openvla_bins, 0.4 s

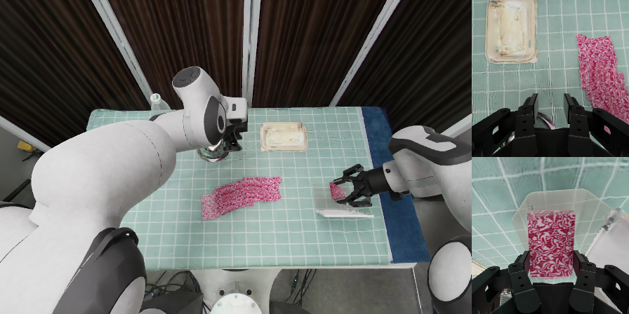R 338 113 847, -69 34 64, -4 86 -50, 53. L 6 -50 843, 35 39 85, -4 92 -40, 33. Camera 896, -1 -40 -92

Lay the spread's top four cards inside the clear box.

128 128 130 128 128 128 199 128 128 128 128 128 128 99
